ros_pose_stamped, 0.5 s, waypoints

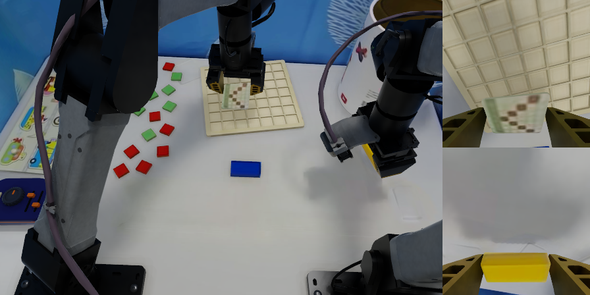R 235 -266 51, 1 -11 -99, 97 24 -2, 59. L 387 -14 60, 3 -3 -100, -11 -99 3, 56. Camera -81 -12 539, 55 4 -83, 4 -100 -3
right_pose: {position: {x: 0.2354, y: -0.2655, z: 0.0509}, orientation: {x: 0.616, y: 0.786, z: -0.043, w: 0.038}}
right_gripper: {position: 0.0586}
left_pose: {position: {x: 0.3866, y: -0.0138, z: 0.0603}, orientation: {x: 0.998, y: -0.054, z: 0.015, w: 0.014}}
left_gripper: {position: 0.0559}

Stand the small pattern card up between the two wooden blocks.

right_pose: {position: {x: 0.2370, y: -0.2343, z: 0.0711}, orientation: {x: 0.850, y: 0.523, z: -0.053, w: 0.031}}
right_gripper: {position: 0.0550}
left_pose: {position: {x: 0.3263, y: -0.0068, z: 0.0891}, orientation: {x: 0.944, y: -0.036, z: 0.326, w: -0.009}}
left_gripper: {position: 0.0532}
